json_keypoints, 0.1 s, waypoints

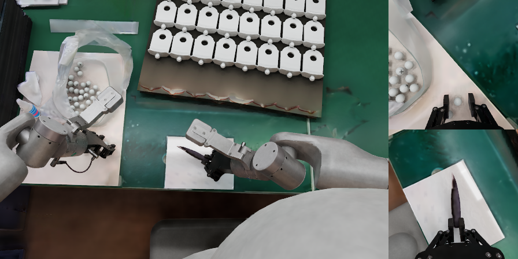R 304 41 50, 25 48 -84, 89 -45 0, 9. L 360 303 24, 26 -22 -94, -65 -76 0, 31. Camera 109 78 905, 31 0 -95, -2 -100 0
{"right": {"points": [274.2, -17.0, 150.9, 290.9, 47.3, 49.9, 316.4, 34.3, 50.0]}, "left": {"points": [328.3, 329.1, 136.3, 343.2, 282.9, 23.6, 376.4, 322.1, 23.6]}}

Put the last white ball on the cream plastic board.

{"right": {"points": [275.1, 3.5, 152.5, 295.4, 63.8, 50.2, 313.8, 54.0, 50.2]}, "left": {"points": [330.7, 337.8, 152.6, 346.1, 291.3, 40.0, 379.7, 331.2, 40.2]}}
